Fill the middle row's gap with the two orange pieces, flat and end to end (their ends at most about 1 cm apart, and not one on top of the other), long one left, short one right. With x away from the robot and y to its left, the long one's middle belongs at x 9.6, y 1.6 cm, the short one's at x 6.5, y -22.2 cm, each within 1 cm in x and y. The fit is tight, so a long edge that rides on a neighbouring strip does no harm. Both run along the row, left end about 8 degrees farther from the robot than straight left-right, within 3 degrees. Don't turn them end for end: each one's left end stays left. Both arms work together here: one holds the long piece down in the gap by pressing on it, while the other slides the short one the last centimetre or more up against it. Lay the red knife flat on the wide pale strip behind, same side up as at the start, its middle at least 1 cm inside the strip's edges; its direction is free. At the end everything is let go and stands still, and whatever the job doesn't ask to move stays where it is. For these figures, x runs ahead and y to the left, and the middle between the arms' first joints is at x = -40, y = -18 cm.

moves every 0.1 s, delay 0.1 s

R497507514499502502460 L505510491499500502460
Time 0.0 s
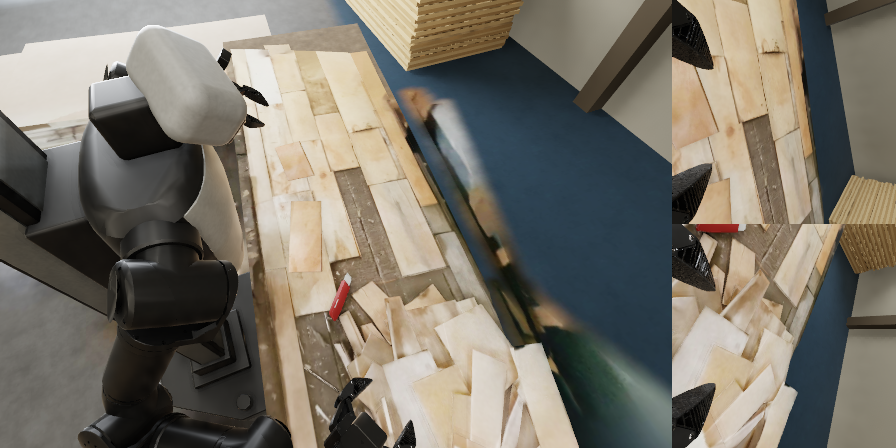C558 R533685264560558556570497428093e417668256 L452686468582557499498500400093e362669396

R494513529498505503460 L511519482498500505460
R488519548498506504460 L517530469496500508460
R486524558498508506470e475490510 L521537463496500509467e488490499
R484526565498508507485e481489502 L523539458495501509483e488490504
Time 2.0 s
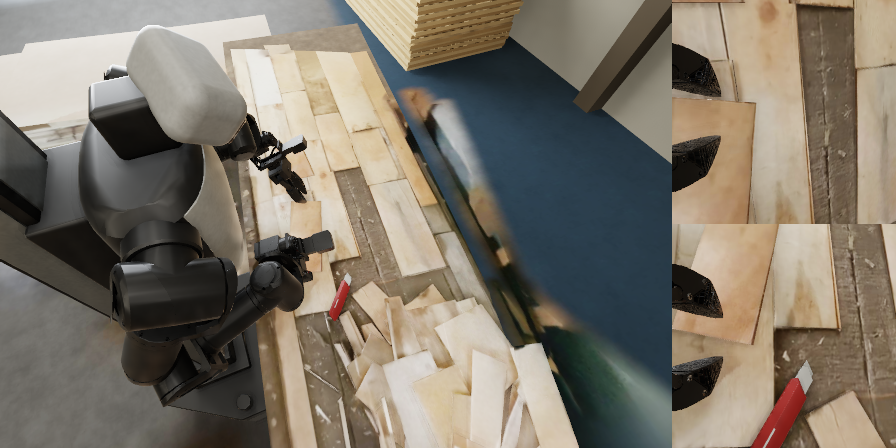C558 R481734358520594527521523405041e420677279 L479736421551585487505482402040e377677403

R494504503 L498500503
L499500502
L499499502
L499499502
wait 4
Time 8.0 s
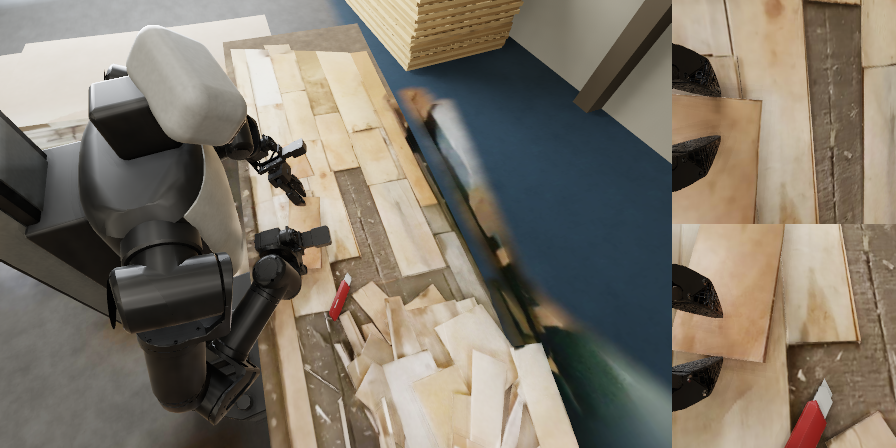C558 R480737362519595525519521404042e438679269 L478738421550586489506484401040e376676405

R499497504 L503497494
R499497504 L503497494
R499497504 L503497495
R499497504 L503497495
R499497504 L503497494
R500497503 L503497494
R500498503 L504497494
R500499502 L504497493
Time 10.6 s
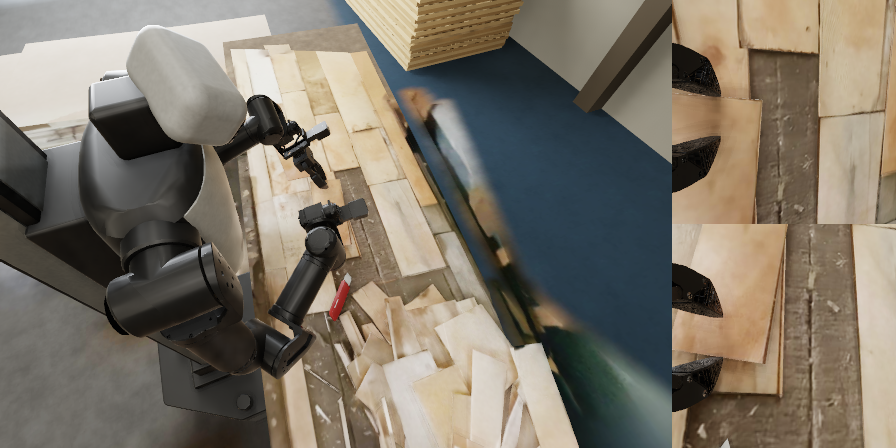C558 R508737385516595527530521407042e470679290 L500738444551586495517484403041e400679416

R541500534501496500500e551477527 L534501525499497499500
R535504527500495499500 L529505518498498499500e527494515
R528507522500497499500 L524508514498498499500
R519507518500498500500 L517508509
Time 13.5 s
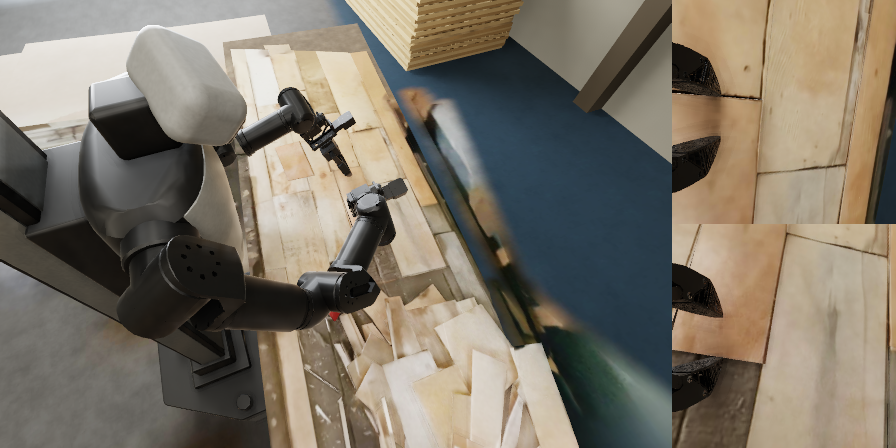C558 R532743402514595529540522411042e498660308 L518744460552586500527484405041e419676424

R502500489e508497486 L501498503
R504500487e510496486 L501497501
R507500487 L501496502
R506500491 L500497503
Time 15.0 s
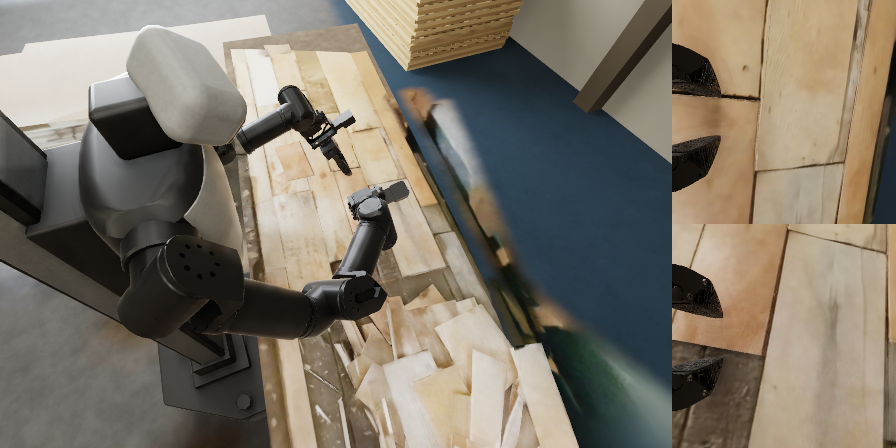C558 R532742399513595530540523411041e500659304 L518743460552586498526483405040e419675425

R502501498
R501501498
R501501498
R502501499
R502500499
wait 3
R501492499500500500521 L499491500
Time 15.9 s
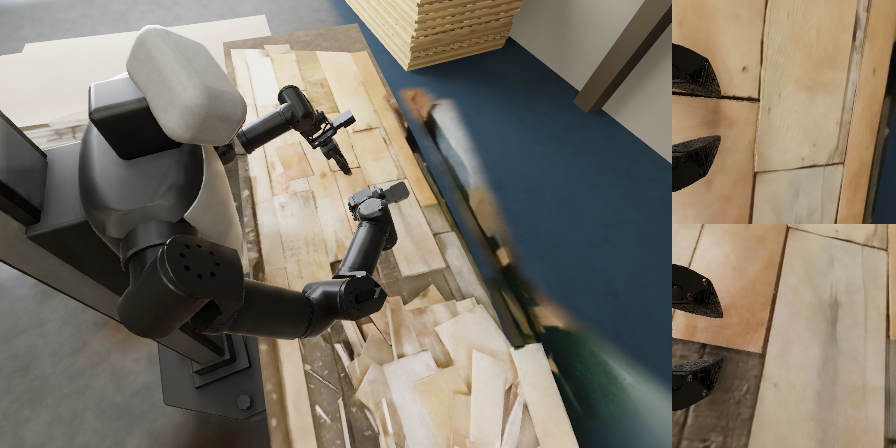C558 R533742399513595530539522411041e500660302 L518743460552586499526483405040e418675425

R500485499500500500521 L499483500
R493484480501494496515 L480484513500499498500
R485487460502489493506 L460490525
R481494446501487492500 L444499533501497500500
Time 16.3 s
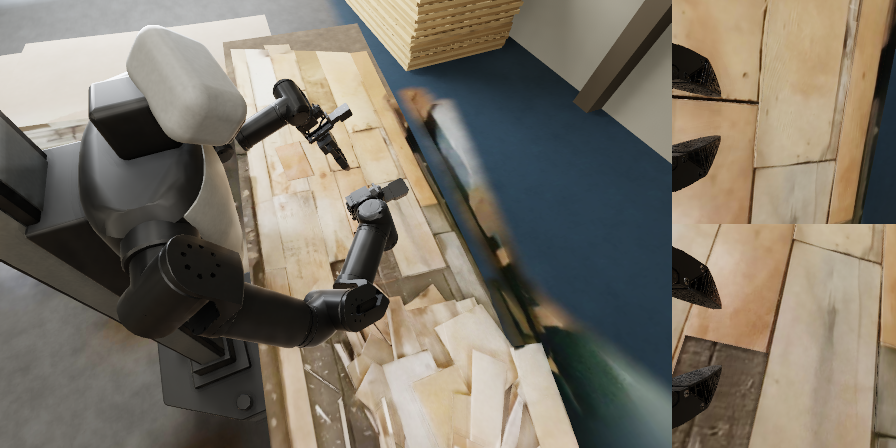C558 R530736391516593532547521415061e500660292 L510737465553585499526482405040e412675427

R478494447501486492500 L445500532501497499500
R477494447502486492500 L444501531500497499500
R476495446502486493500 L443501532500497500500
R476496445501486493500 L443500532501497500500
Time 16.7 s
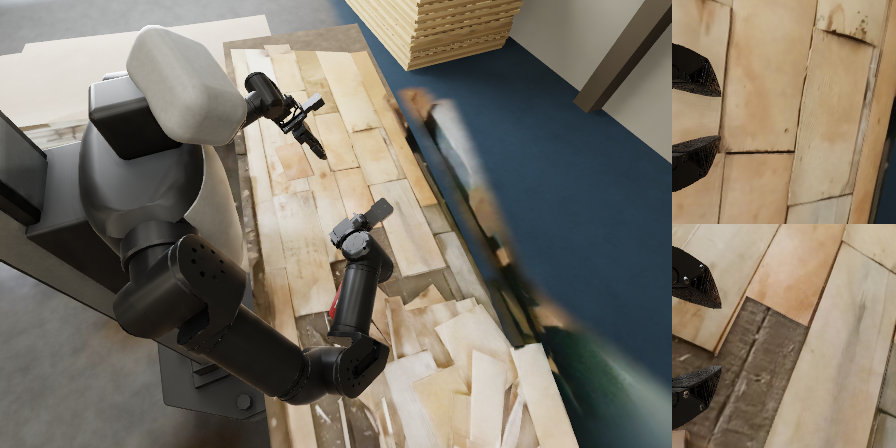C558 R523733372520591537564517425061e498660269 L492737476555584501529482406040e396673430

R477495446501486492500 L443500532501497500500
R476495446501486492500 L443500531500497500500
R475495445501486492500e478470443 L443501531500497500500
R475495445501486492500e476463446 L451501526500497500500
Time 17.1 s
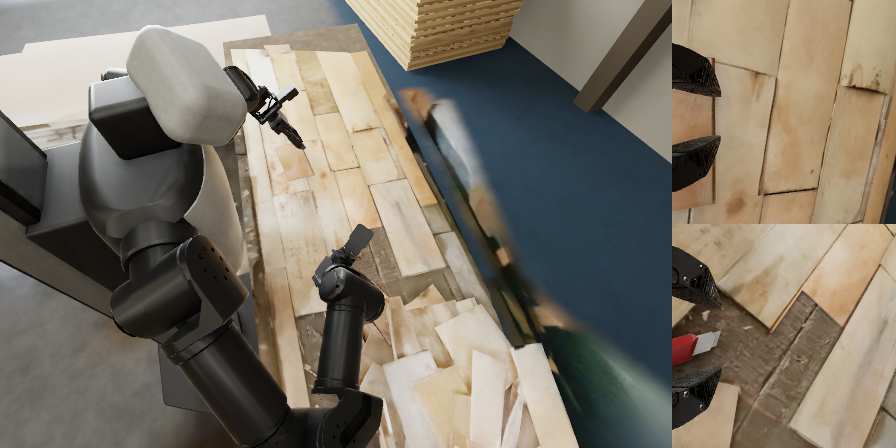C558 R515731350522587544580509440061e493649244 L471736489556583504532483407040e381668431

R475495445501486493500 L460502521
R479496454500489494500 L479501511
R481499461499491496500 L491501503
R487500480500495499500
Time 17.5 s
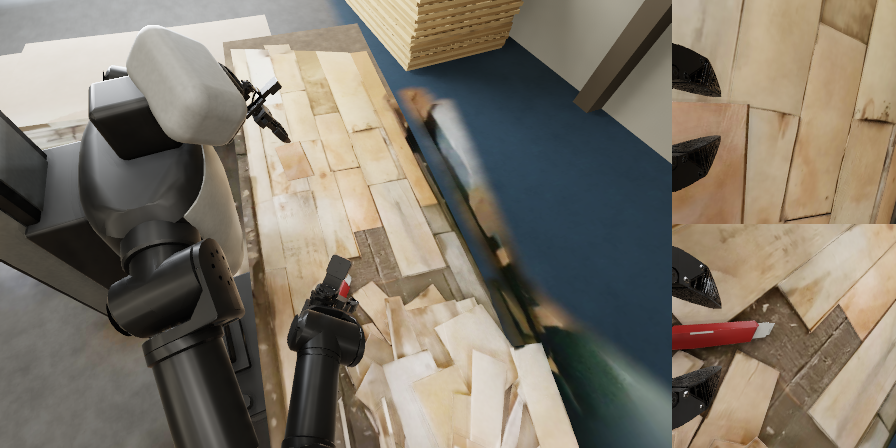C558 R506728330523583550590500457061e485632226 L458736497556583505534483408040e374664432

R494502491
R498500500
hold
hold
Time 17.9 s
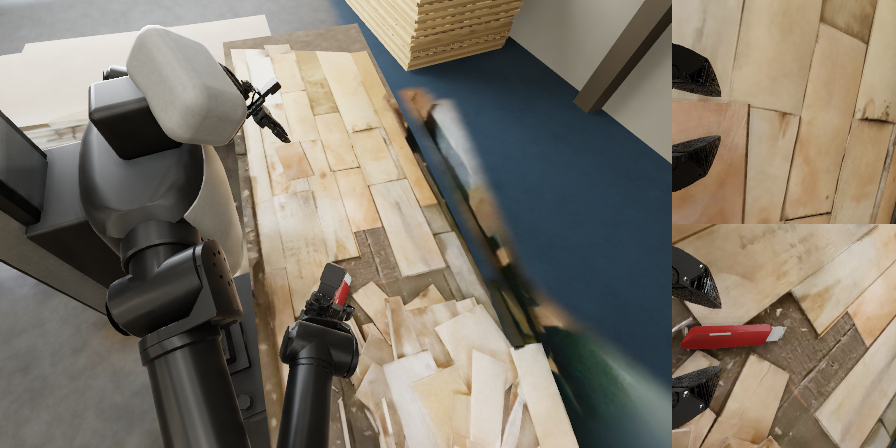C558 R505728327523584550591500458061e483629224 L458736497556583505534483408040e374665431

hold
R501505504 L500507499500499499500
R502510508 L499513498
R505515513 L497518497
R507518515 L497518497
R506518514 L498514498
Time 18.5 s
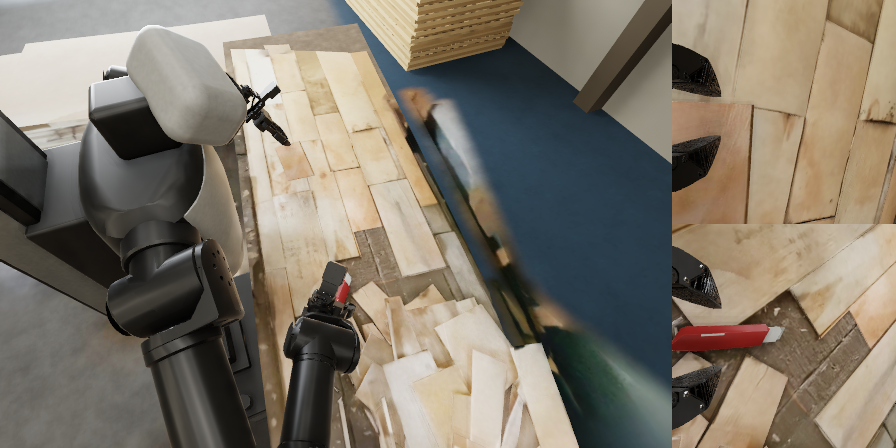C558 R507734332523584550591500458061e484635227 L457741496557582506534483408040e374666430

R504517511500499500500 L500510499
R503515506 L501507500
R502514503 L501506499
R501511502 L500504499
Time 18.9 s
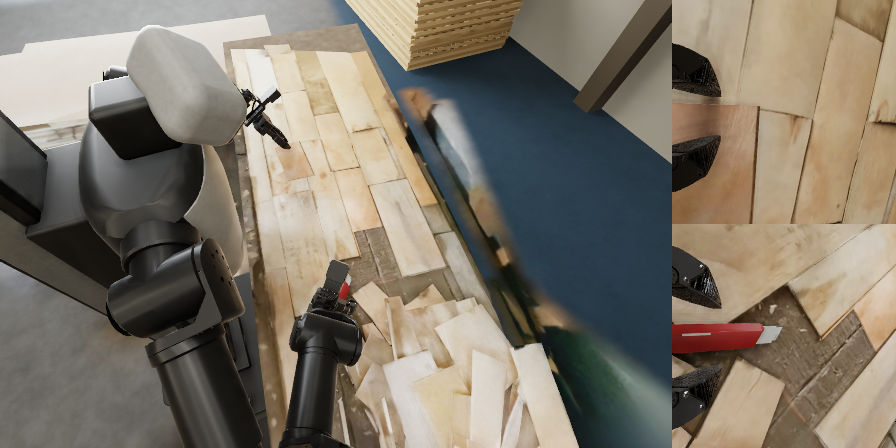C558 R508740334522584550591500459061e484641230 L457744496557582506534483408040e375666429

R499509502 L500503498
R499505501 L499503498
R499502500 L499503498
L500503498
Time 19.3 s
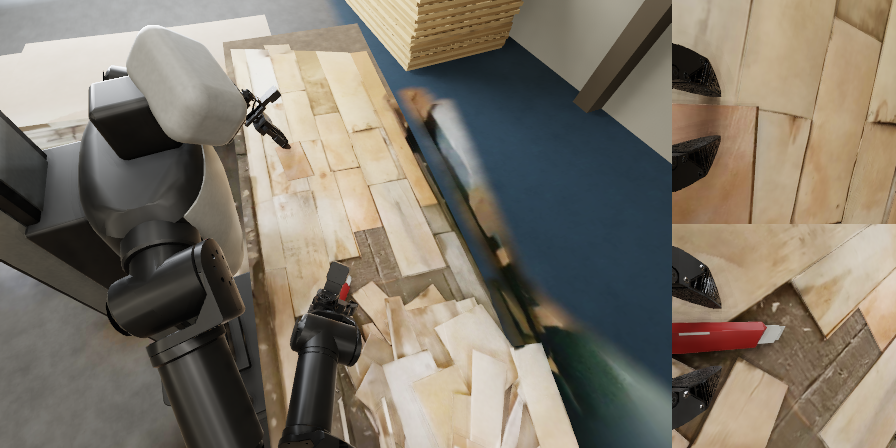C558 R508742335522584550591500459061e484643231 L457744496557582506534483408040e375666429

L500503498
L499503498
L499503498
L500503498
L500503498
L499503498
L499503498
L500503498
L500503498
L499503498
R500500501500500500460 L499501498
R500500501500500500460 L500499497
R500500500500500500464 L502499493
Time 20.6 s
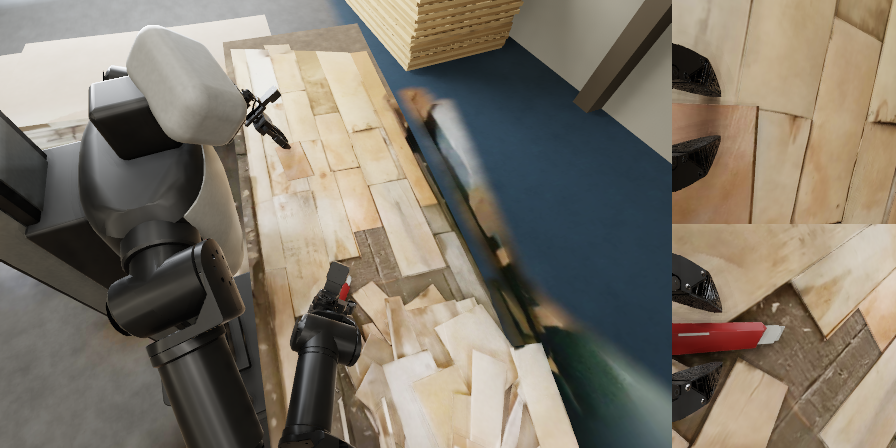C558 R508742335522584550591500459034e484643231 L457744496557582505534482408040e375666429

R501500499500500500482 L504500490
R501500499500500500488 L505501486
R500500499500500500488 L505501483
R500494499499500500488 L506501481
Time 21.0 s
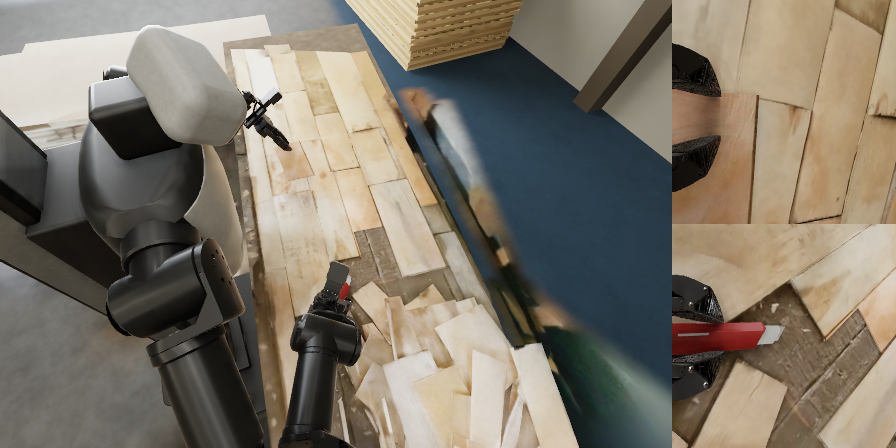C558 R508742335522584550591501459029e484642231 L459743491557582506535483408040e374668426

R501488499 L507502481
R503478501 L506502485
R503472500 L504501487
R503481501 L502501492
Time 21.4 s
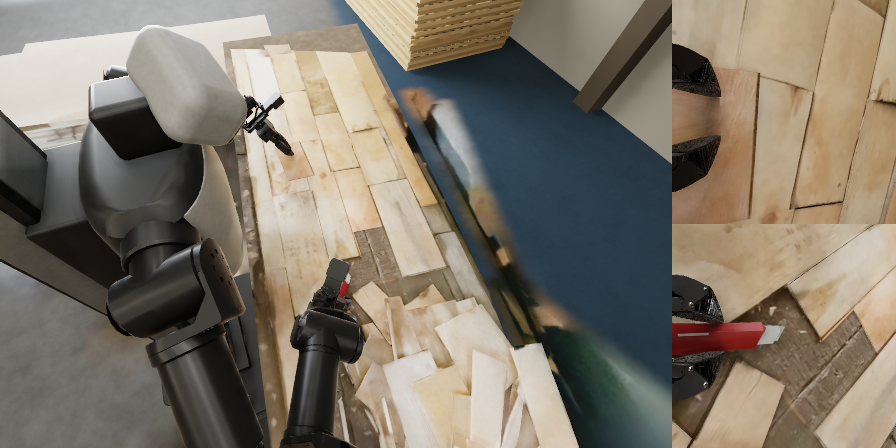C558 R507735335521584549591501459029e485640230 L461743486557582506535483408040e374669423

R503493501 L501502496
L500502499
L500502499
L500502499
L499502499
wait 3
R512500509 L500498499
R524500518 L500495499
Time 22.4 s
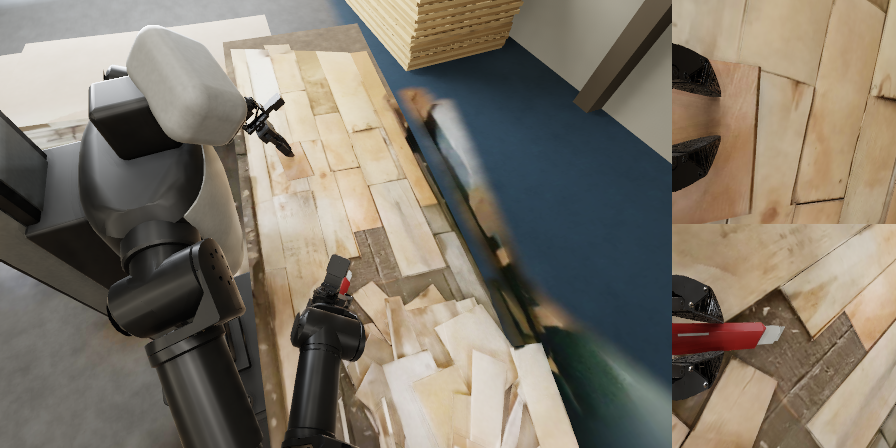C558 R509734335521585549591500459029e487641232 L461743485556582506534483408040e374669423

R539498532 L495494511
R547499538 L492494523
R552498541 L489497531
R552498541e517524543 L490500530
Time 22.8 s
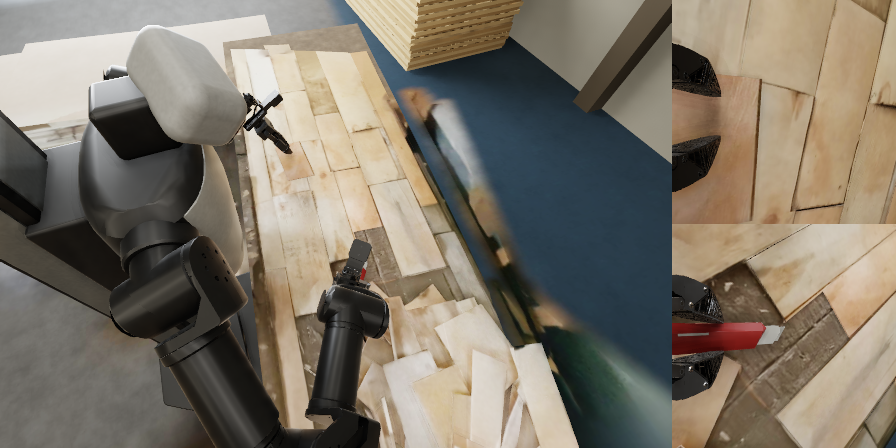C558 R526734349521585549591501459029e493649244 L459742491556582505534482408040e374668426

R552499540e516521545 L493503519
R550498541 L498505508
R551499539 L501504502
R550499539 L501504501
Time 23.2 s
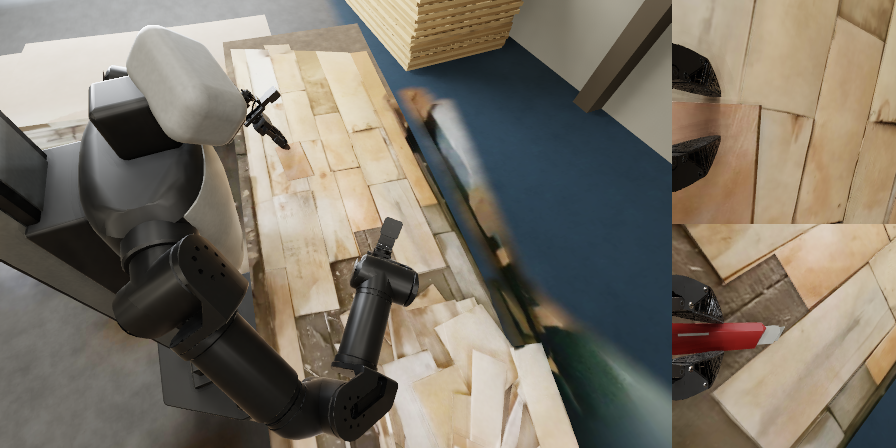C558 R544734363522584549591501459029e500654260 L457744496557582506535482408040e375666429

R549500538 L500503500
R549500538e515496555 L499503499
R539507529e508498547 L498503498
R528515521 L498503498
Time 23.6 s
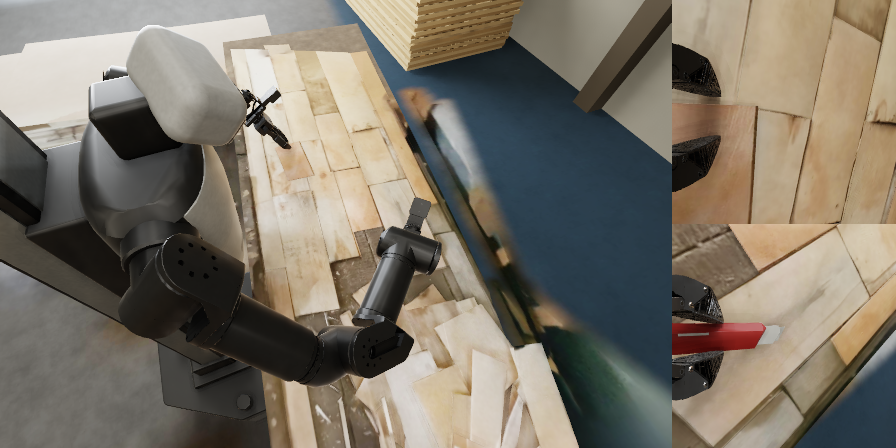C558 R565735380522584550591500459029e508653282 L458744496557582506534483408040e375666429

R516520508 L498503498
R507518503 L498503498
R502514500 L498503498
R499509500 L498503498
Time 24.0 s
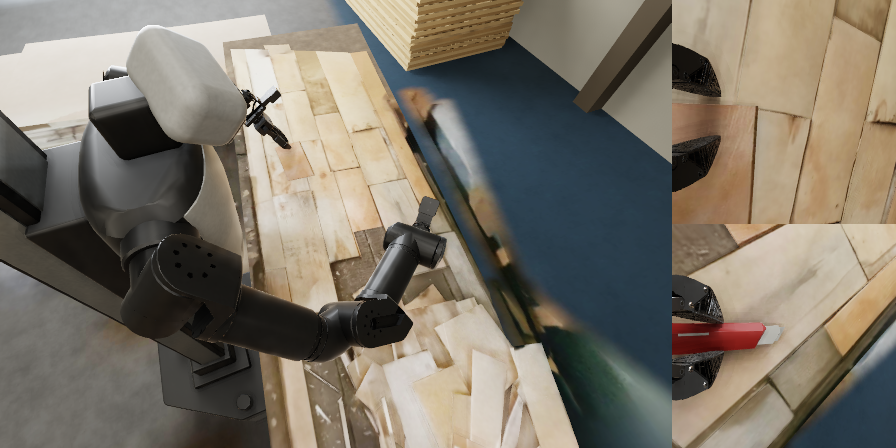C558 R570741382522584549591500459029e508653290 L458744496557582506534483408040e375666429

R499505500 L498503498
R498504500 L498503498
R498503500 L498503498
R498503499 L498503498
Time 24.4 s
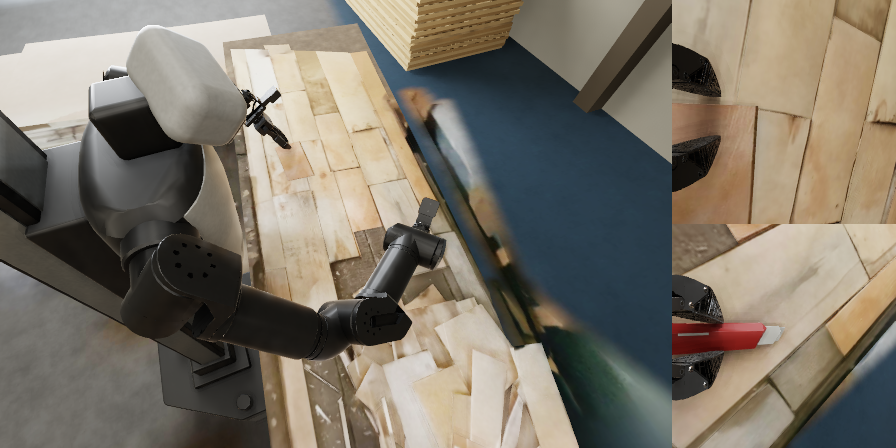C558 R570742382522584550591500459029e508653291 L458744496557582506534483408040e375666429

R498503499 L498503498
R498503500 L498503498
R498503500 L498503498
R498503499 L498503498
R498503499 L498503498
R498503499 L498503498
R498503499 L498503498
R498503499 L498503498
R498503499 L498503498
R498503500500500500514 L499501498
R498503500500500500512 L499499497
R499501500500500500509 L501499493
R502498501 L503499489
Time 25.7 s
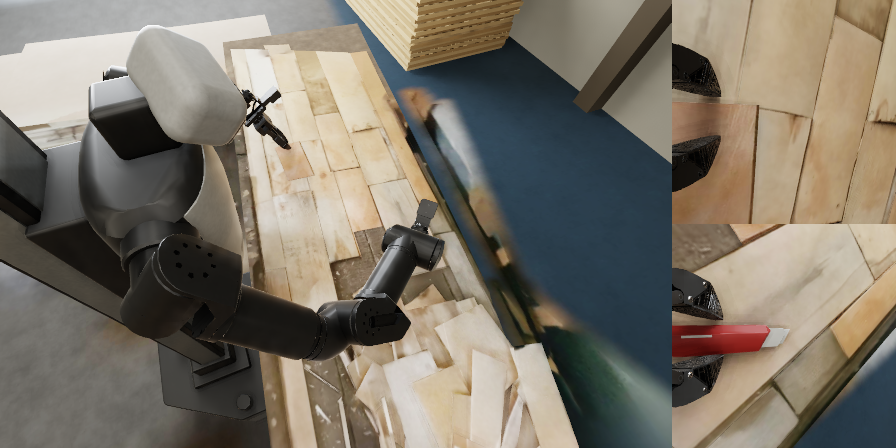C558 R569743382522584549591500459039e508653291 L457744495556582506535483408040e375667428

R501490501 L505499486
R500483501 L506500484
R499475501 L507500483
R499470501 L507499482
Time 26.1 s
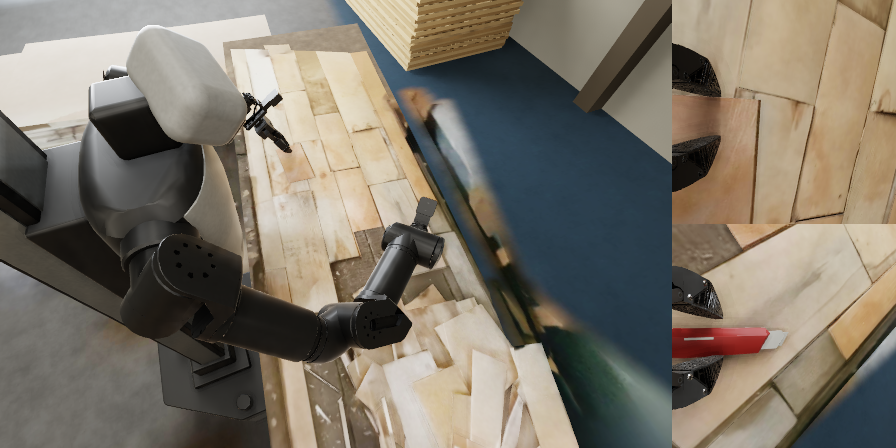C558 R567739381522585549591500459039e507654289 L459744489556582506535483408040e374668425

R477477511503506500500 L506500484
R456487520505512501500 L505500487
R437499526506512504500 L503500493
R438500526506513504500 L501500497
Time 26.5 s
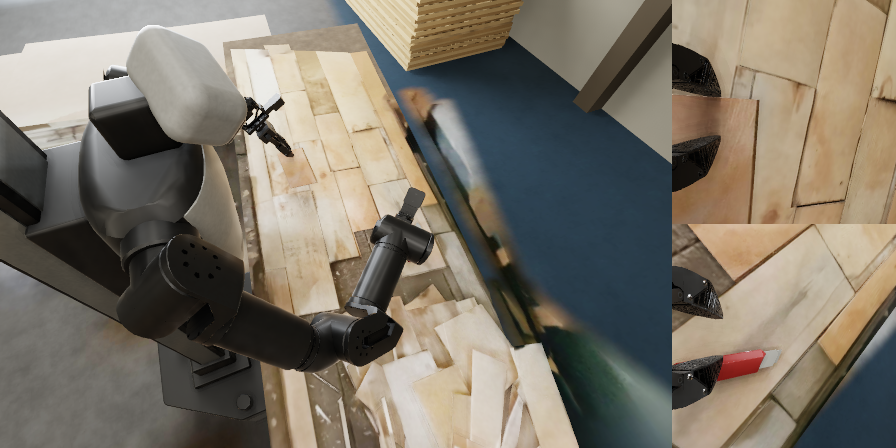C558 R556734386528583548586501449039e502659286 L461744485557582506535483408040e374669423

R439499526505514504500e449539513
R439500525505513504500e446535516
R438500526506513504500
R439501524506514504500
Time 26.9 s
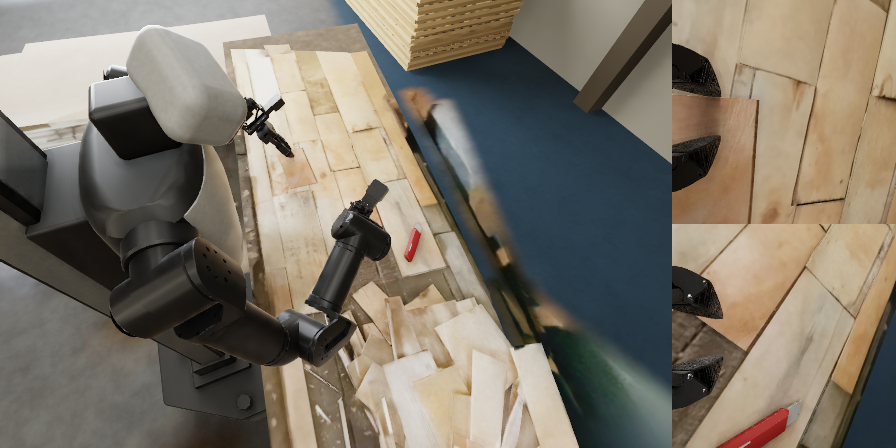C558 R532734395535581547574507433039e482674291 L461744485557582506535483408040e374669422

R437501524505513504500
R438502523504513504500e455511510
R438502524505513504500e459507509
R437503523504512503500
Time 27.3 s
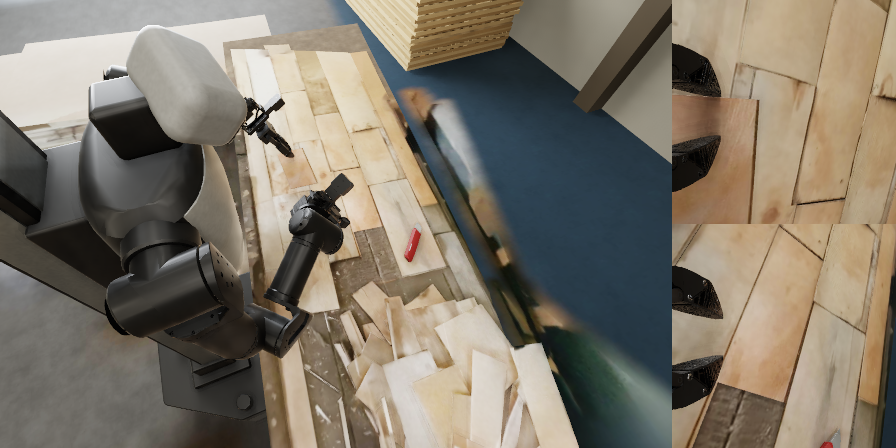C558 R506734406542579544556516418039e462680297 L461744485557582506535483408040e374669422

R446503519503510503500
R456503516502507502500
R479501508501504500500
R493500503
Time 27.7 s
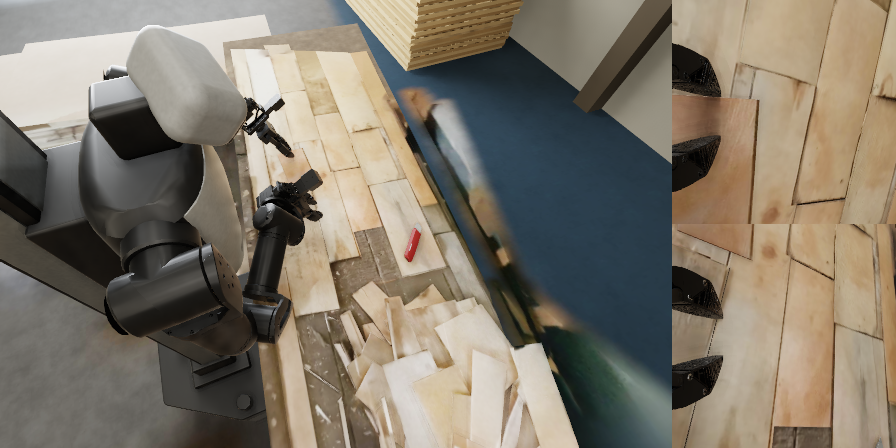C558 R488735413544579542545521413039e456681299 L461744485556582506535483408040e374669422

R503499500
R504499500
R503499500
R502500500
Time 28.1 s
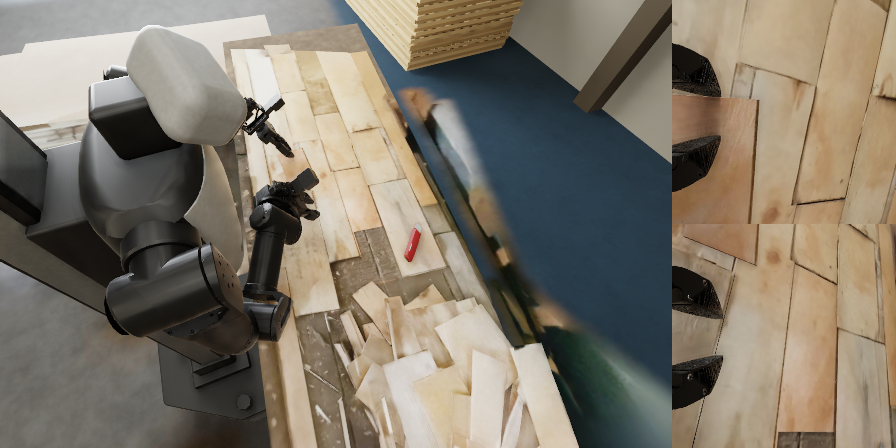C558 R488735413545579542545521413039e457681300 L461744485556582506535483408040e374669422

hold
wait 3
L502500496500499500500
L503499492500498500500
L505499488
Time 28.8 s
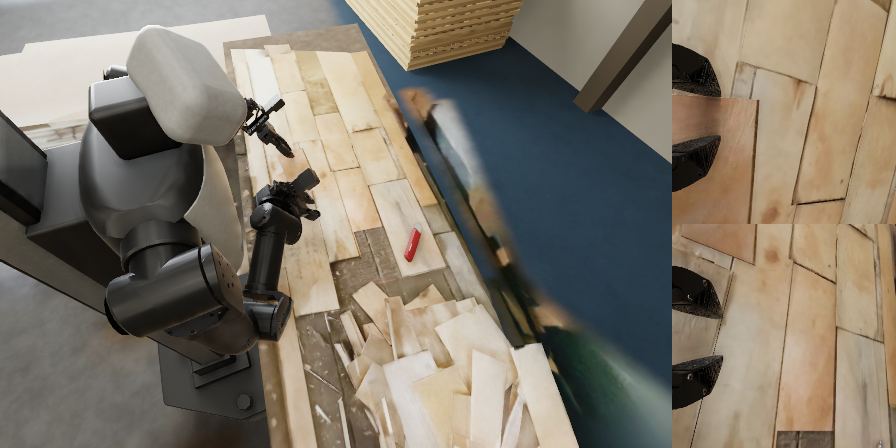C558 R489735413545579542545520413039e457681300 L462744483556583506536483408040e374670421

L506499487
L506500486
L506500486
L506499486
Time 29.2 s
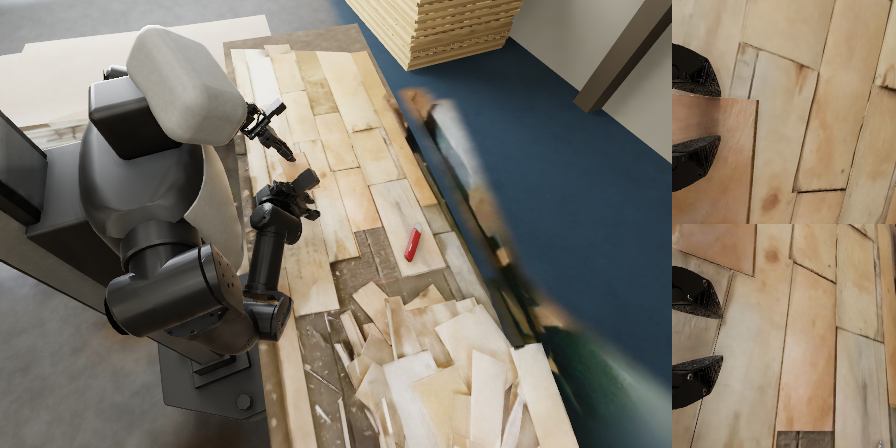C558 R489735413545579542545521413039e457681300 L464744478556582507536483408040e374672417

L506499486
L506500486
L506500486
L506499485
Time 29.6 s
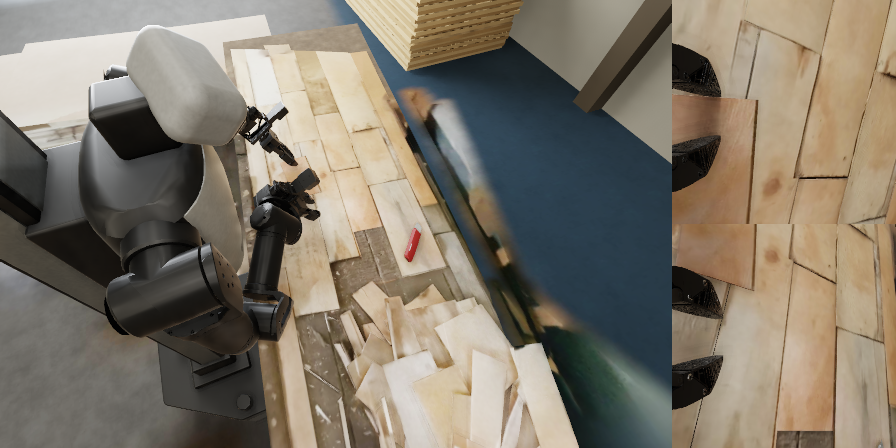C558 R489735413545579542545521413039e457681300 L466744473556582507536483408040e374673414

L506500485
L505500488
L504500490
L502500495
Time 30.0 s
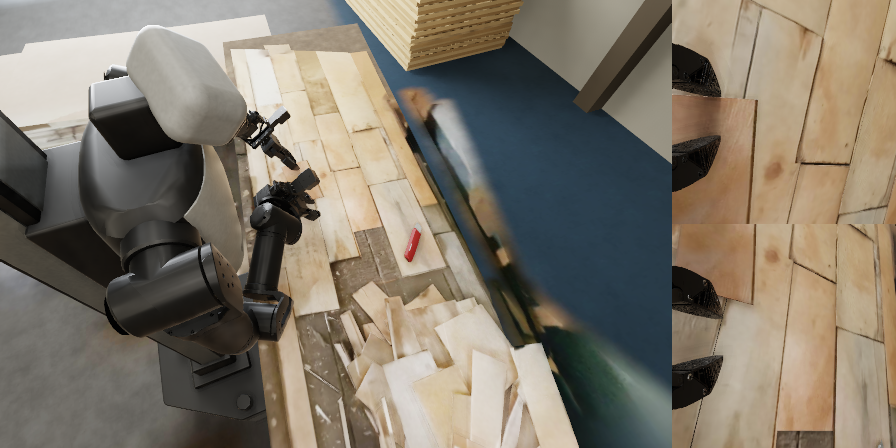C558 R489735413545579542545521413039e457681300 L468744467556582507536483408040e375674411

L501500498
hold
hold
L502500496500499500500
L503500491500498500500
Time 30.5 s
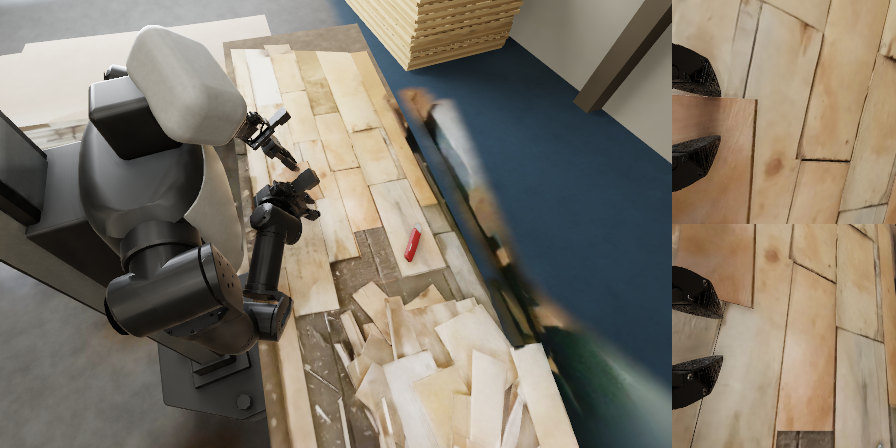C558 R489735413545579542545521413039e457681300 L468744466556582507536483409040e375674410

L506499486
L507499484
L507499484
L507499484e498499497
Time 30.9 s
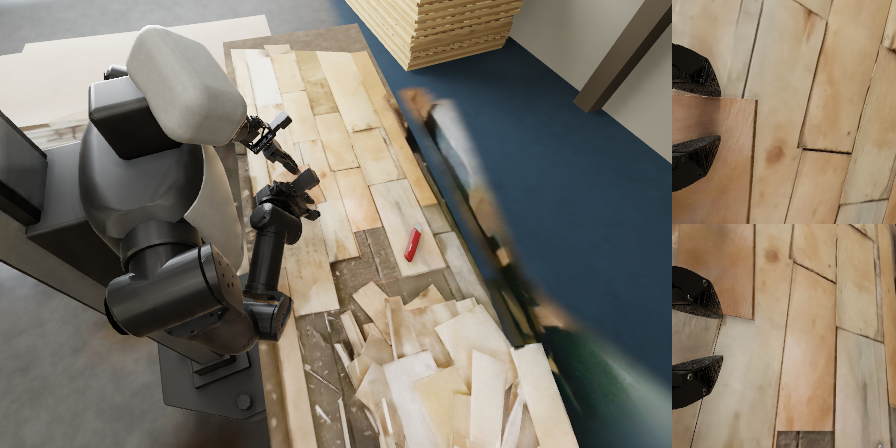C558 R489735413545579542545521413039e457681300 L470744460556582508538483409040e375675406

L507500484e497499498
L505500485
L506499484
L507499484
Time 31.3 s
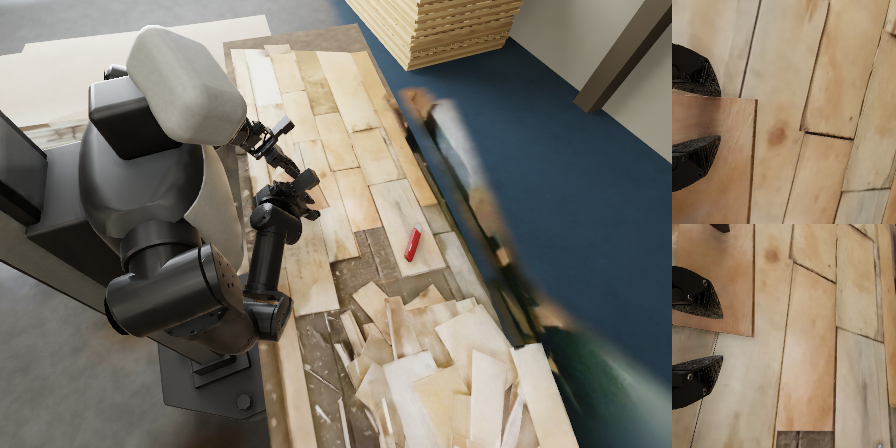C558 R489735413545579542545521413039e457681300 L472743454556582508538483409040e375675404

L506499487
L505499489e497498502
L503500495e496498505
L500500500
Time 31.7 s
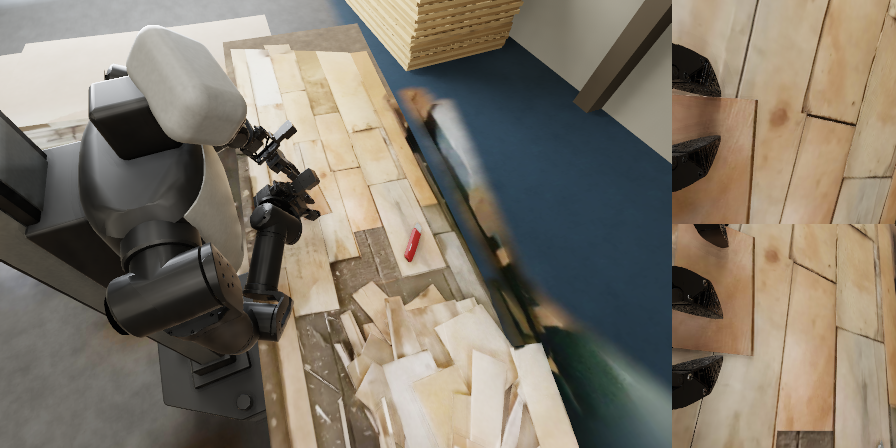C558 R489735413545579542545521413039e457681300 L474743450556582507538482409040e375676402

hold
hold
L500500502
L500500502
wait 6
R499510500500498500500
R499521500
R500520497499499500500
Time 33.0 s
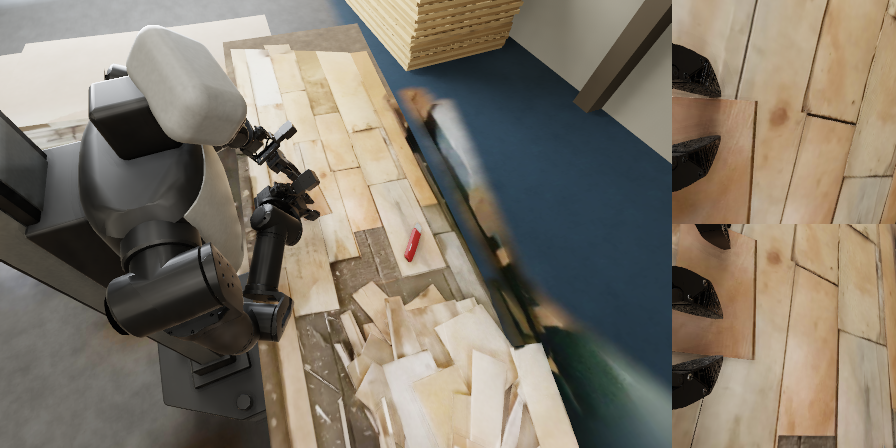C558 R488739413544579543546521414039e458681300 L474743450556582507538482409040e374675403

R499513498e512499498
R499508500e515498499
R501507499
R500504499
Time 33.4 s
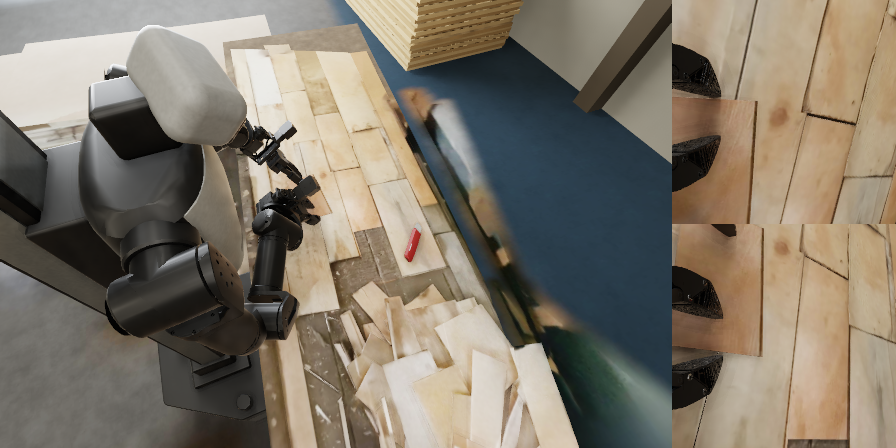C558 R488742413544579543546521414039e461680299 L474743450556582507538482409040e374675403

R500504498
R500504498
R500504498
R500504498
R500503498
R500503498
R500504498
R500504498
R500503498
R500503498
R500504498
R500504498
R499501499 L500500499500499500500
R499499500 L500500499500497500500
R498500503 L501500497
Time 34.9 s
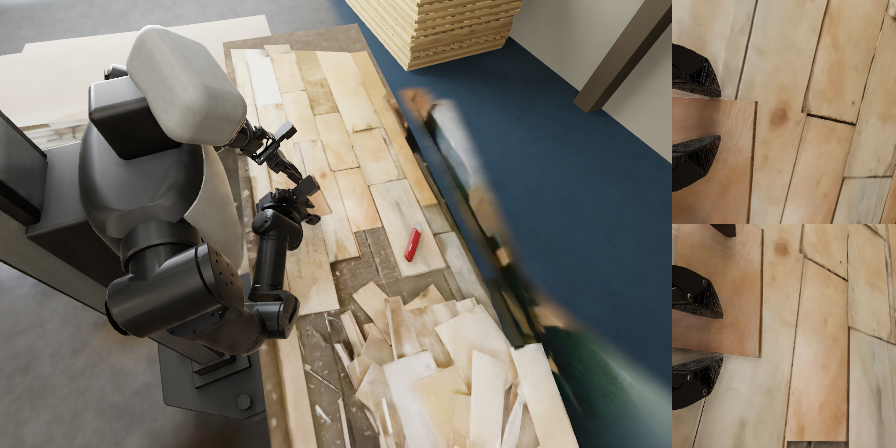C558 R488742413544579543547521414040e461680300 L474743450556582508539483409040e374675403

R497500506e509497506 L502500494
R496500507e511497506 L503500494e496497507
R497500505 L503500493e494496509
R497500504 L502500493
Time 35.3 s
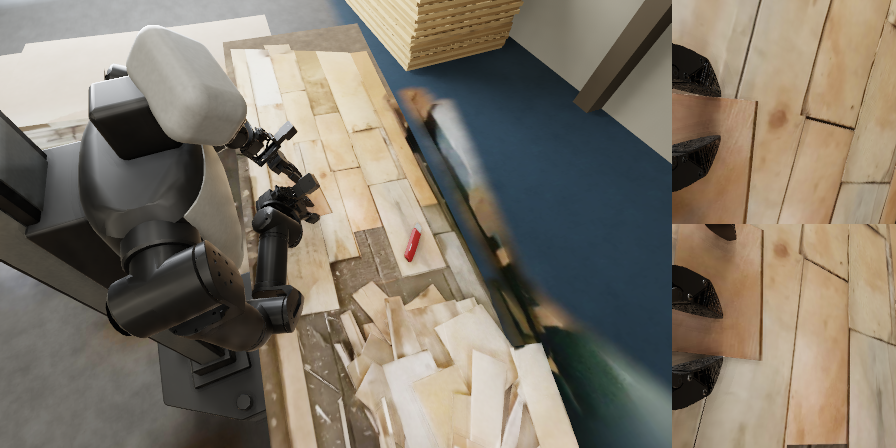C558 R488743415544579542546520414041e464679302 L474744450555583511541484410040e374675402

R497499503 L502500493
R497496502e509498501 L503496493
R497493502e511497500 L503493493
R498488503 L504488494e496497509
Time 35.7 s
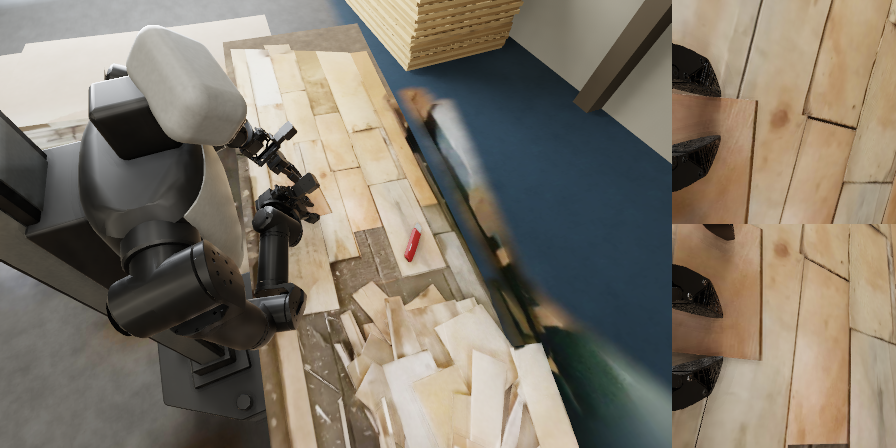C558 R488742414544580541546520413041e466679302 L474743449555583510541484410040e373675404

R497484504 L504485496e496496511
R496488505 L502490496
R497494504 L502496495
R498497503 L502498494
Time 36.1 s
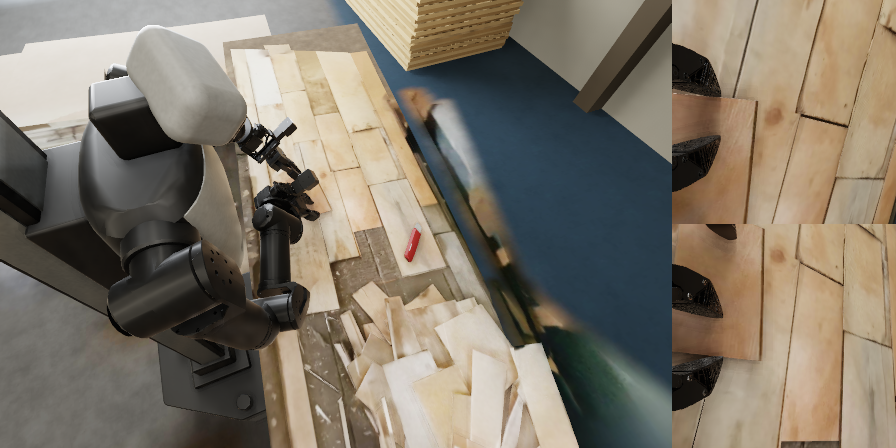C558 R488739415544579542546520413041e467679302 L474740450555583511541484410040e372674406

R498497503 L503498494
R498497503 L503498494
R498497503 L503499494
R497497503 L503499494
R498498503 L503498494
R498498503 L503499494
R498498503 L503499494
R498498503 L503499494
R498498503 L503498494
R498498503 L503498494
R498499502 L503499494
R498499502 L503499494
R498499501 L503499493
R498499501 L503499493
R498499501 L503499493
R498499501 L503499493
R498499501 L503499493
R498500501 L503499494
R498500501 L503499494
R498500501 L503499494
R498500501 L503499494
R506500492 L511499485499502500500
R513500483501501500500 L520499476499503500500
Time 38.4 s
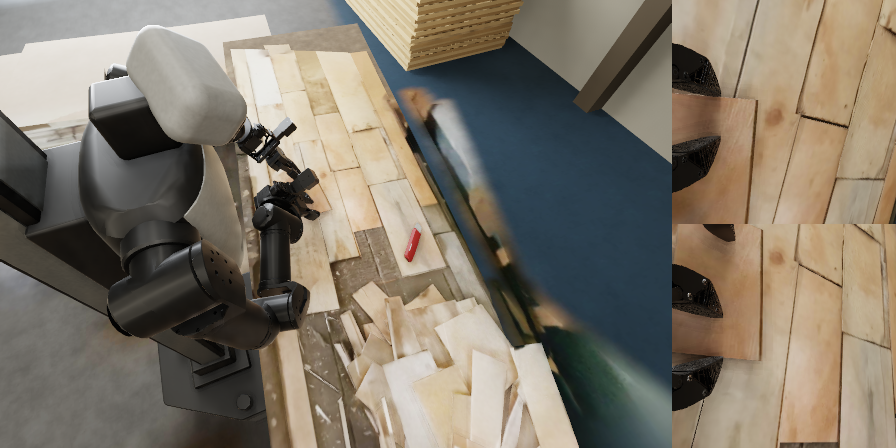C558 R488738415544579542546520414041e468679301 L474740449555583511541485410041e373674406

R524501471500502500500 L532498464498504498500
R527500465500503500500 L536499459498504498500
R530500462500503500500 L538498456498504499500e521509498
R529500462500503500500 L538498456499504499500e522508500
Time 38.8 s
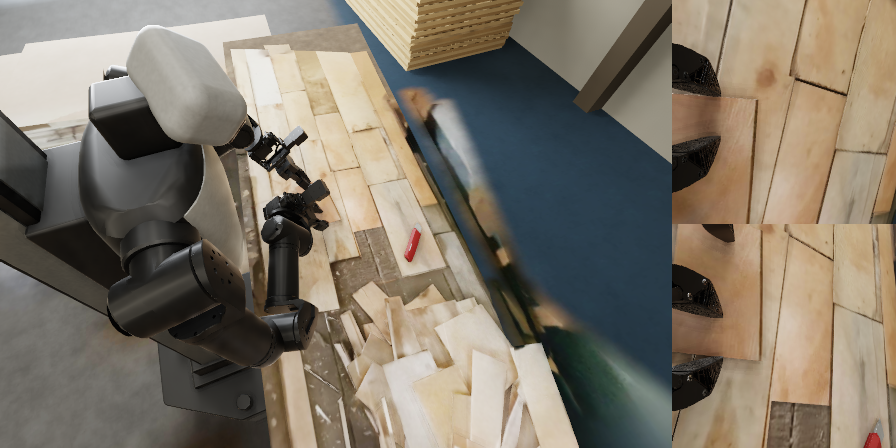C558 R497738403545579541544520412041e472678290 L485740438555583509538485409041e380678403

R529500463500503500500 L538499456499505499500
R529500462500503500500 L538499456498505499500
R530500462501504500500 L538498455498505499500
R529500462501504500500 L537498456498505499500e527506496
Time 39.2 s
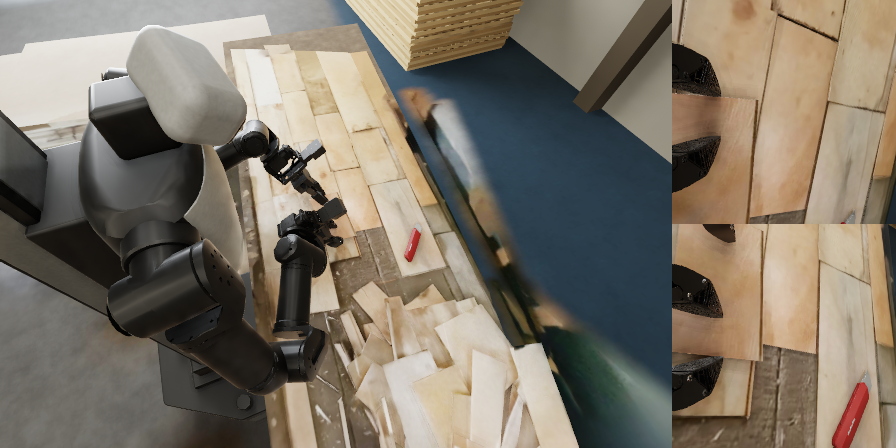C558 R511738385547579539539521410041e476676275 L500740421555583506533485407041e391681401

R529501462500503500500e499493469 L537499455498505499500e527504499
R530500463500503500500e498492471 L537499456498505499500
R530500462500504500500 L537499455498504499500
R530500462500503500500 L537498455498504499500
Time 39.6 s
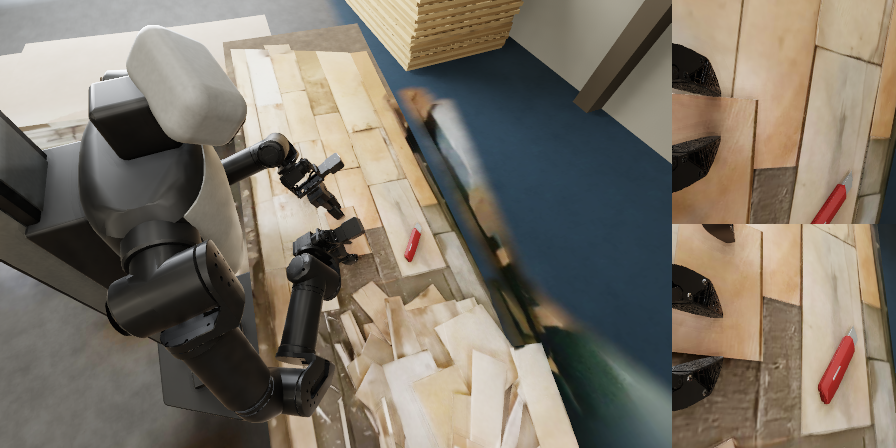C558 R523739370549579536535521409041e477672262 L514740406556583503529484406041e403683399

R529500462500503500500 L537498455498505499500e531500497
R530500462500504499500 L537498455499505499500e531499501
R524502469e497491481 L530501462499504499500
R520503474500502500500e496494486 L525502467498503500500
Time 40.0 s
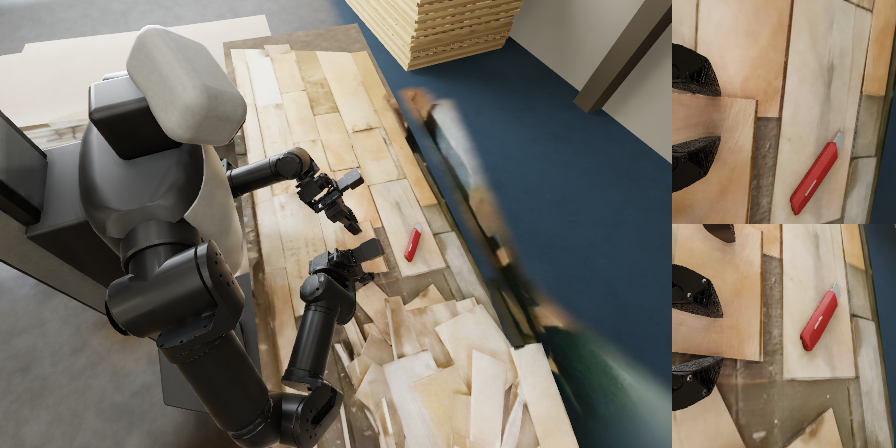C558 R534739355551579534531520407041e479667253 L527741392556583501525484404041e414683397

R514504481 L519502473498503500500
R512504484500502500500 L517500476499503499500e514497508
R506503491 L509499483e508498510
R501501498 L503499490
